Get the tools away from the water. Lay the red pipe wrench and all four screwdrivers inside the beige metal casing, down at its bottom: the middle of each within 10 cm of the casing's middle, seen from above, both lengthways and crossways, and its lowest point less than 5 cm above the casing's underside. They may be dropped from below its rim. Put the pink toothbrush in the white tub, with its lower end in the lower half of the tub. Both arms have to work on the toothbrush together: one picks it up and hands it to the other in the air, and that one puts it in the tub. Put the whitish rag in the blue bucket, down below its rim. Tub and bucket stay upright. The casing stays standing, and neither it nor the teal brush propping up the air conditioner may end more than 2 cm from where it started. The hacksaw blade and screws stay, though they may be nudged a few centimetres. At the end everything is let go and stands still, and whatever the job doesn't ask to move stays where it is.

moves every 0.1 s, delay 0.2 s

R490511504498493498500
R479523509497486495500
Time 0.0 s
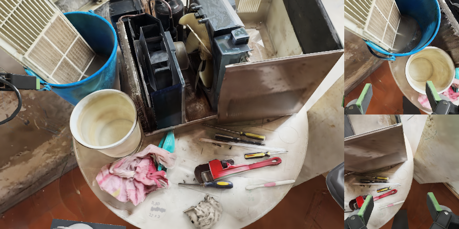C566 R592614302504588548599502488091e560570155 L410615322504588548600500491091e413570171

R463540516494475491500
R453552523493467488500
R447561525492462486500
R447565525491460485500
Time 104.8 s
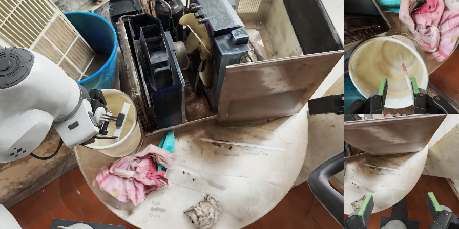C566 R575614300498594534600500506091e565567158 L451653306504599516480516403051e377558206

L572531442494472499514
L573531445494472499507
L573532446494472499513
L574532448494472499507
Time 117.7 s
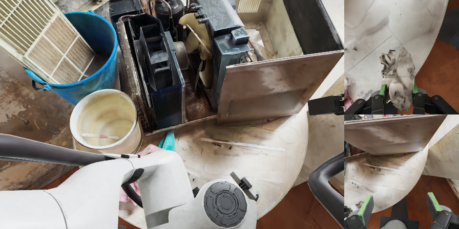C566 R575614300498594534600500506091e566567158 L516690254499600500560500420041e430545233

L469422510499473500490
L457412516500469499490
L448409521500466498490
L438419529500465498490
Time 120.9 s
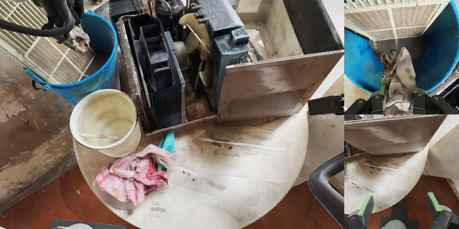C566 R575614300498594534600500506091e566567158 L427629368490599506544499590040e416545246

L500497500
L501499499
L502501499
L502502500
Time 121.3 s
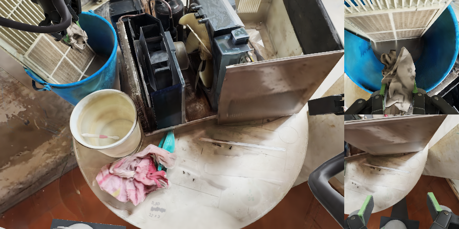C566 R575614300498594534600500506091e566567158 L426627368489599505543500590040e416545246

hold
hold
hold
hold
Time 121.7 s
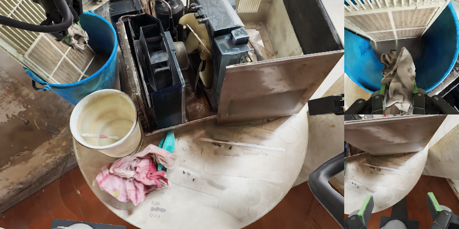C566 R575614300498594534600500506091e566567158 L427628368489599505543501590040e417545246

hold
hold
hold
L499515500
L497530500
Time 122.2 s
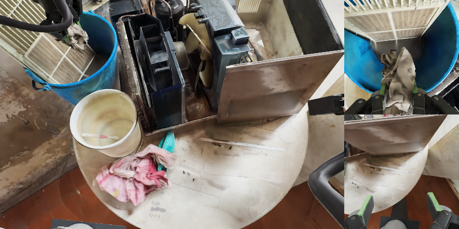C566 R575614300498594534600500506091e566567158 L427628368489599505544501590040e417545247

L495549501
L494563503
L493570503
L493571503
L494567502
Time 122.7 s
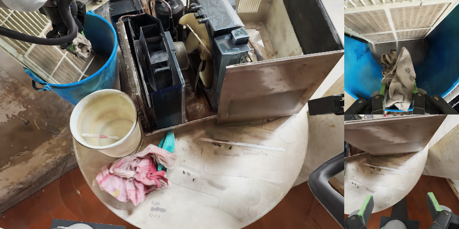C566 R575614300498594534600500506091e566567158 L425642369489599503544502590040e418546251

L495563500
L497558498503500501490
L499555497503500501490
L500552495503500502490
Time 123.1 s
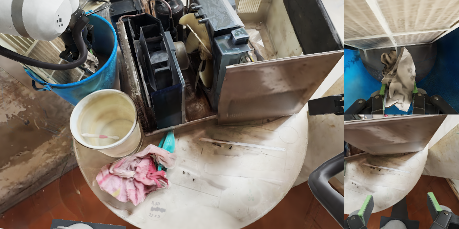C566 R575614300498594534600500506091e566567158 L424662369489599503544503590040e419548258

L501551495503499502490
L502548494504499502490
L503545494503498502490
L504540494503498501490
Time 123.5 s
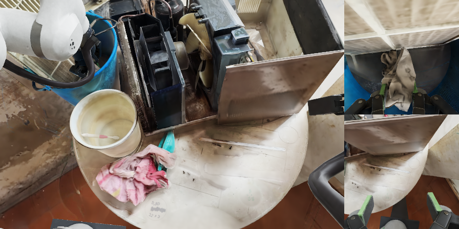C566 R575614300498594534600500506091e566567158 L425677368488599503545502589040e421551264

L503536495
L503532496502499500490
L502529496502499499490
L500521496
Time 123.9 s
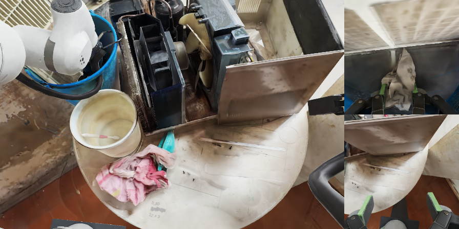C566 R575614300498594534600500506091e566567158 L427687367489599503545502589040e422553269

L499514497
L497508497502497499540
L497505497502497499540
L497504498502497499540
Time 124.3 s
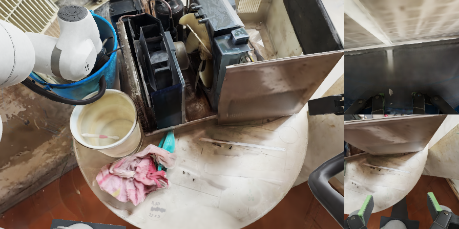C566 R575614300498594534600500506091e566567158 L427691367489599503546502589041e423555271

L497504498502497499537
L499503497502498499528
L500502497501499500519
L502500498501499500511
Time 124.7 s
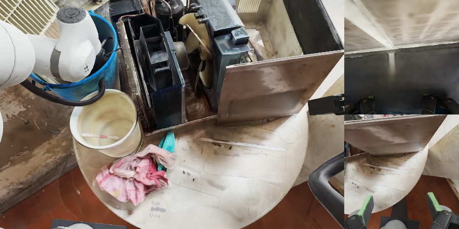C566 R575614300498594534600500506091e566567158 L426693367489599504544501590075e423555272

L502498499
L502498499
L502497499
L502498499
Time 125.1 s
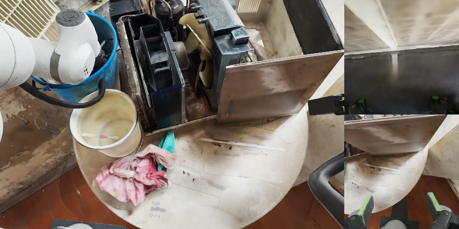C566 R575614300498594534600500506091e566567158 L426693366489599505543500590086e423555272

L501498499
L500498499
L499498499
L499498499
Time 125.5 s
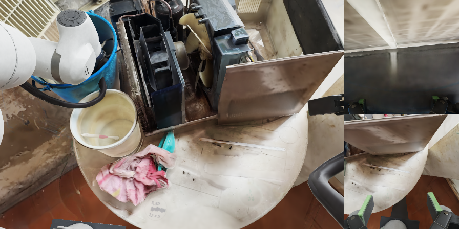C566 R575614300498594534600500506091e566567158 L427693366489599505543500590086e423555272

L499498499
hold
hold
hold
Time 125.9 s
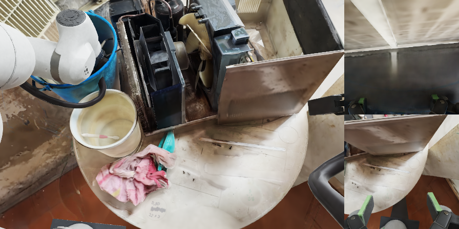C566 R575614300498594534600500506091e566567158 L427692366489599505543500590086e423555271

hold
hold
hold
hold
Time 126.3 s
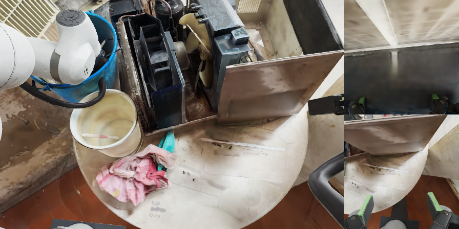C566 R575614300498594534600500506091e566567158 L427692366489599505543500590086e423555271

hold
L497491501
L495481502500501502500
L493468503
L492458504501501503500
L493448506500500502500
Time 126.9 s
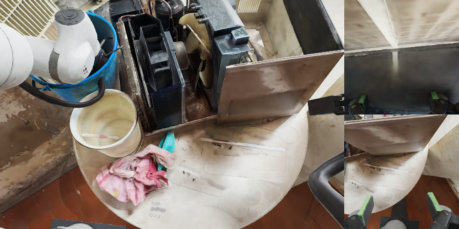C566 R575614300498594534600500506091e566567158 L426690366489599505543500590086e423553269

L494443507
L495438508499500500500
L496436508
L499432506499502499500
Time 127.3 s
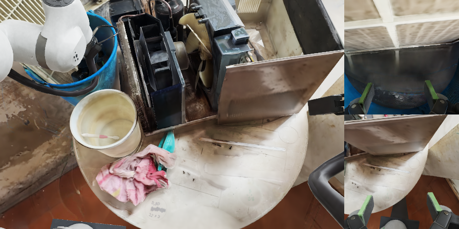C566 R575614300498594534600500506091e566567158 L424674368488599506542500591086e420550261

L503429505
L507424502499502498500
L510421501
L513421492500506498500
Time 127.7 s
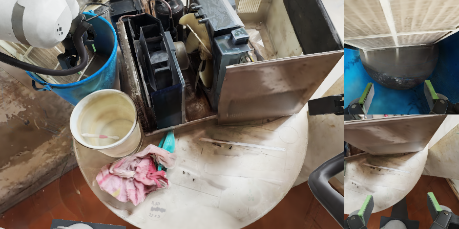C566 R575614300498594534600500506091e566567158 L423653368487599506542500591086e418547252

L516422484500510498500
L518434464503521497500
L520445447505530497500
L519459435506535497500
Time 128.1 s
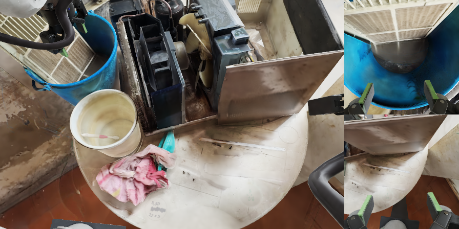C566 R575614300498594534600500506091e566567158 L426630364489599508549499587086e414545240

L518470428507536497500
L514480437507531498505
L511486448506525498505
L507493468504516499500
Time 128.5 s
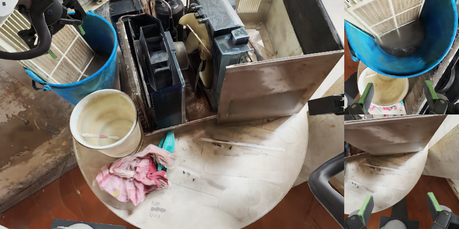C566 R575614300498594534600500506091e566567158 L431618347495599516574493567088e408545221

L505498484503510499500
L504501496502506500500
L504501503501504500500e505499500
L504501506501503500500
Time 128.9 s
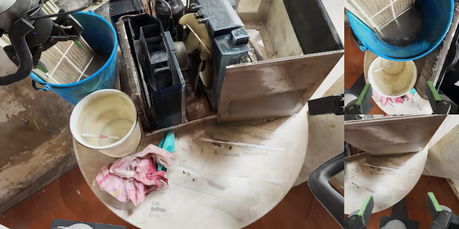C566 R575614300498594534600500506091e566567158 L431616338499598519581490557091e402548208

L505499507
L504499507
L503500506
L501500505
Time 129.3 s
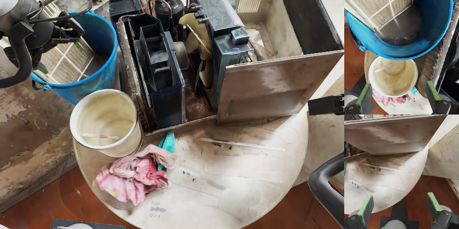C566 R575614300498594534600500506091e566567158 L432616338499598520583490555091e402548208

L499500503
L499499502
L499498501
L500497501
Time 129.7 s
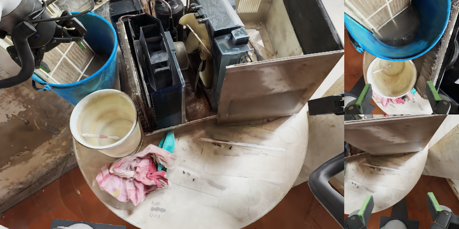C566 R575614300498594534600500506091e566567158 L432617339499598520583489555091e404548208

L501497501
L501498500
hold
hold
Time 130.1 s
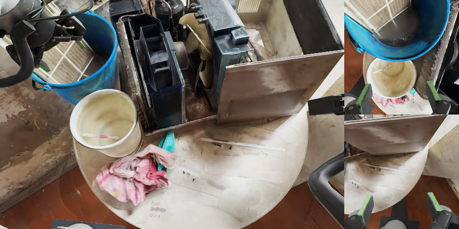C566 R575614300498594534600500506091e566567158 L433616339499598521583489555091e404548208

hold
hold
hold
hold
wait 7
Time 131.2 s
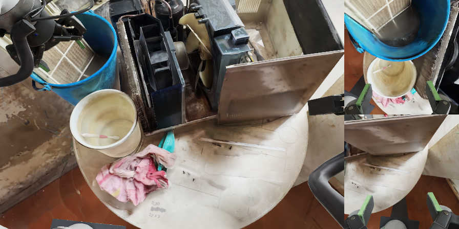C566 R575614300498594534600500506091e566567158 L432616339499598520583489555091e404548208

done
